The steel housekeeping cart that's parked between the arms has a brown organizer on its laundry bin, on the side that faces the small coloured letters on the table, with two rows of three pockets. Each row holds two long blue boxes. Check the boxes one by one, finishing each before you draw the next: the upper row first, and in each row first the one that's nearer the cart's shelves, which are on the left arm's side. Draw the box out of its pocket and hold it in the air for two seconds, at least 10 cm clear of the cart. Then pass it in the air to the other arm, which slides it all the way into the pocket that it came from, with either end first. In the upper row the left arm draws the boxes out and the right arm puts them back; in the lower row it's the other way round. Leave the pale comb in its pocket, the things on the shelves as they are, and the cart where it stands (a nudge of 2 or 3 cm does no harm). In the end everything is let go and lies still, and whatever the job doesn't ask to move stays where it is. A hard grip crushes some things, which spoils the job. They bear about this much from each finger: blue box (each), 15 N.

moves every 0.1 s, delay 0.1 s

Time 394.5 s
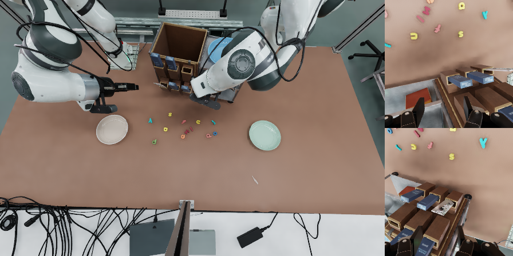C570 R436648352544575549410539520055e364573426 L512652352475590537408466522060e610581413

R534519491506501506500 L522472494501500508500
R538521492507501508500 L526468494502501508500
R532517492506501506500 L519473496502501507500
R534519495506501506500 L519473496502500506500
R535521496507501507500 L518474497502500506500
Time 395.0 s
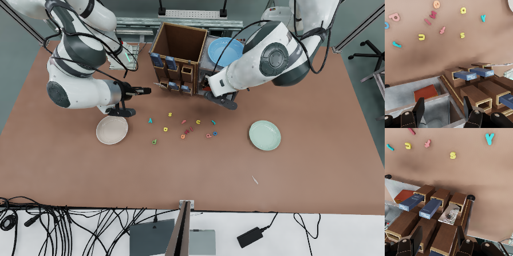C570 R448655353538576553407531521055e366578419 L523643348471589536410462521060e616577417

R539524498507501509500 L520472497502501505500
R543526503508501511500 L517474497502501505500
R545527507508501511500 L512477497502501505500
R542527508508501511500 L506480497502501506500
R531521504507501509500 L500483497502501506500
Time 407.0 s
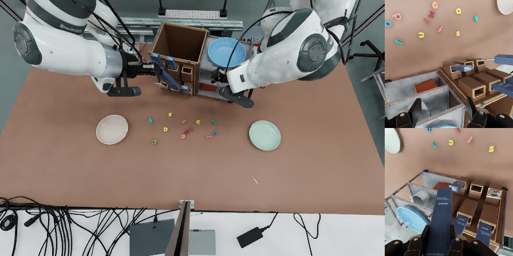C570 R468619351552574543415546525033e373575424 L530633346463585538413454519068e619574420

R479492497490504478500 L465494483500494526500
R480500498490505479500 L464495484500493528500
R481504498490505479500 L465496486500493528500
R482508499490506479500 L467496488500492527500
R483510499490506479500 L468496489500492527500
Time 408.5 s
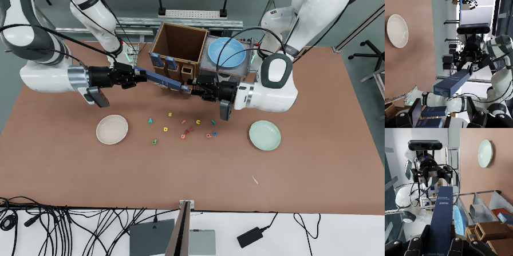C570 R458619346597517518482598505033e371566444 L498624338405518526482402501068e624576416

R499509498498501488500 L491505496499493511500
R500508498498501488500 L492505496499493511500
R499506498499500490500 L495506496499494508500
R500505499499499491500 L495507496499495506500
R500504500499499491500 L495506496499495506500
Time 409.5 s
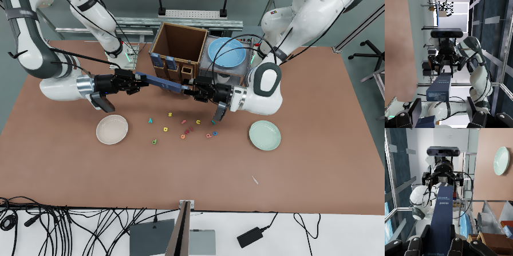C570 R458624345599502515498600499033e368567439 L493624338402500522500400499068e624579412

R501499502501499497500 L501507496499496500500
L501506498499497500500
L501504499
L500502500
hold
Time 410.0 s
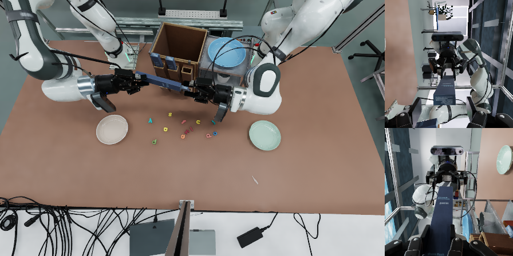C570 R458624345599500516500600500033e368568438 L493626337402500519500400500068e624579412

hold
hold
hold
hold
hold
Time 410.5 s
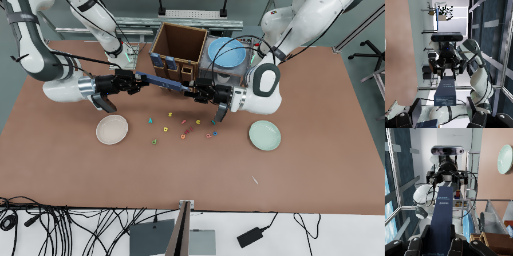C570 R458624345599499516501600500033e368568438 L493626337402500518500400500068e624579412

hold
hold
hold
hold
hold
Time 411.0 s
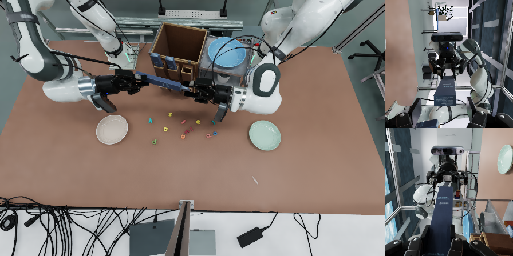C570 R458624345599499516501600500033e368568438 L493626337402500518500400500068e624578412

hold
hold
hold
hold
hold
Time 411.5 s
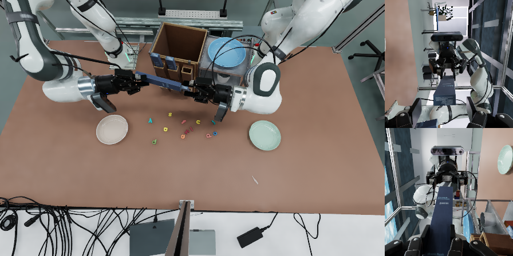C570 R458624345599499516501600500033e368568438 L493625337402500518500400501068e624578412

hold
L498500501
L496500503501502501500
L488499505501504501500
L482499507502506502500
L478499508502507502500
L478499505502507502500
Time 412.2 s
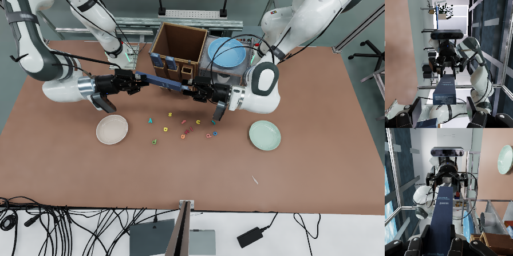C570 R458623345599499516501600500033e368568438 L491625339402500520500400501068e624578412

L481499501502506502500
L484501498502505502500
L485503496502505501500
L487503496502504501500
L487504496501504500500
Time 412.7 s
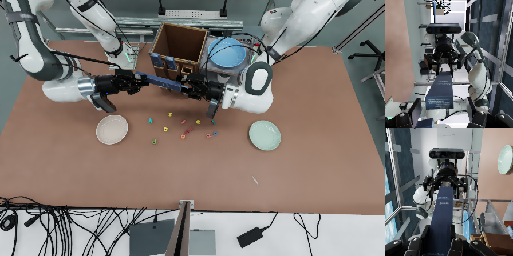C570 R458623345599499516501600500033e368568438 L486624342403497523503400499068e622580411

L487504496501504500500
L489504495501503500480
L491505495500503499480
L492506494500503499480
L493505494500503499500
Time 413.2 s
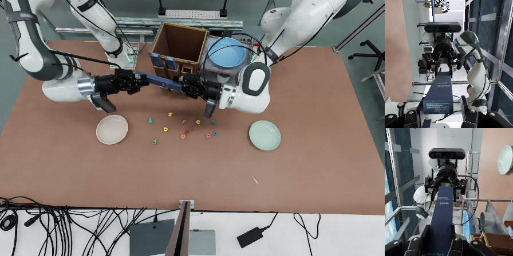C570 R458623345599499516501600500033e368568438 L484624342403496524503400499050e621581410

L494505494500503499500
L494506494501503499500
L495505494
L496504495
L498502496
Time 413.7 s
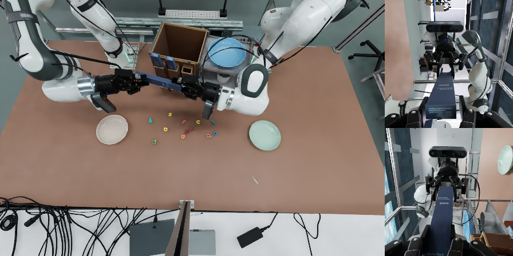C570 R458623345599499516501600500033e368568438 L483625342403497526502400498048e621582408

hold
L500498501
L501498503
L501498503
L502499503
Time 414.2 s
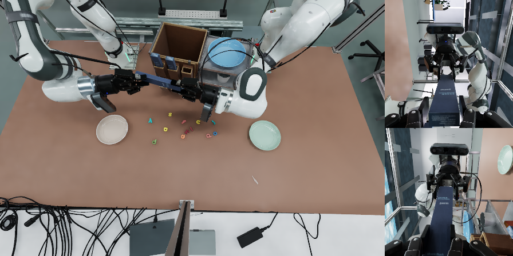C570 R458623345599499516501600500033e368568438 L482625340404496526503400498048e620584406

L502499503
L502499503
L502499503
L502499503
L502500503
L502501502
L502502502
L502503502
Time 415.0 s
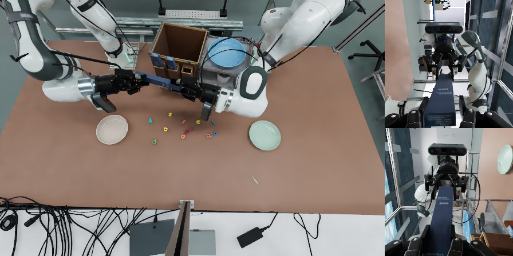C570 R458623345599499516501600500033e368568438 L482624341404497526503400498048e620584406

L502502501
L502501500
hold
hold
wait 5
L500499501500500501485
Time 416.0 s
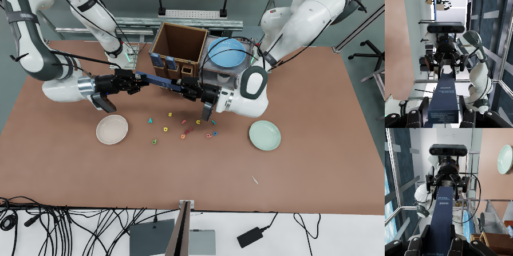C570 R458623345599499516501600500033e368568438 L483625341404498526502400498048e620584407

L500499501500500501485
L500499500500500501486
hold
hold
hold
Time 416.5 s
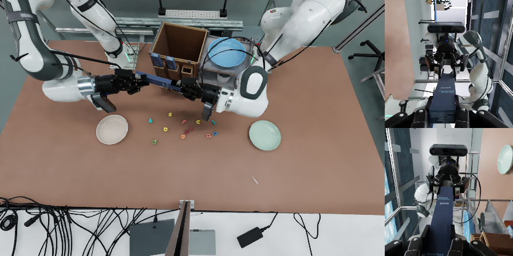C570 R458623345599499516500600500033e368568438 L483625341404498526502400498033e621584407

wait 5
R499501500500500500522
R499501500500500500522
R499500500500500500522
R500500500500500500510
hold
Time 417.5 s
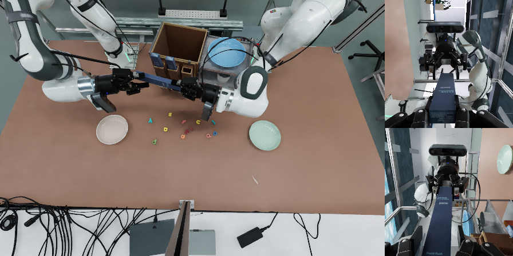C570 R458624345599500516500600500055e368568438 L483625341404497526502400498033e621584407

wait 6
R494500501
R488500501
R473500501
R460498502
R459497502
R455497501 L499499499500500499500
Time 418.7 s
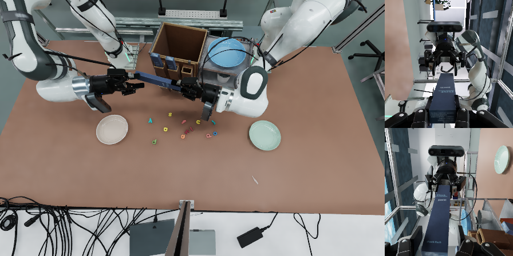C570 R451624345599501515499600500056e367568438 L483625341404497526503400498033e621584407

R455498501 L498499499500500497500
R453498501 L498498498499501496500
R465498501 L498498498499501496500
R464497499 L496496496499501491500
R462497498 L494494495499502486500
